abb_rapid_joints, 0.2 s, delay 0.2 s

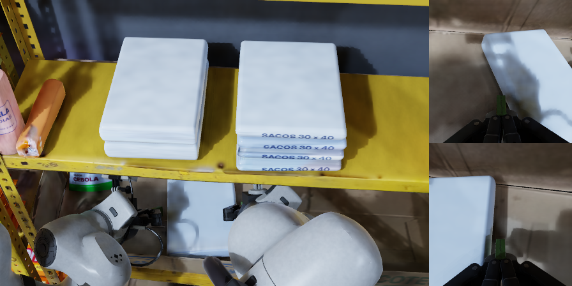R joints -121 -52 137 -125 -23 214 62, 631 -53 33, 68 17 -71, 16 -98 -8, 0. L joints -130 -68 123 -134 -5 213 48, 620 148 29, 63 -49 -60, -31 -87 38, 0. Camera -108 -5 1101, 66 2 -75, 1 -100 -2
T_ROB_R: MoveAbsJ [-120.6,-51.8,137.1,-124.9,-23.0,214.1,61.7], vmax, fine, tool0;
T_ROB_R: g_MoveTo 0.0;
T_ROB_L: MoveAbsJ [-130.3,-67.5,122.9,-133.8,-4.9,212.7,47.6], vmax, fine, tool0;
T_ROB_L: g_MoveTo 0.0;

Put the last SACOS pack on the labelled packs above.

T_ROB_R: MoveAbsJ [-121.1,-51.5,139.5,-123.7,-20.0,212.4,59.1], vmax, fine, tool0;
T_ROB_R: g_MoveTo 0.4;
T_ROB_L: MoveAbsJ [-133.2,-68.4,123.3,-132.2,-5.7,213.8,47.5], vmax, fine, tool0;
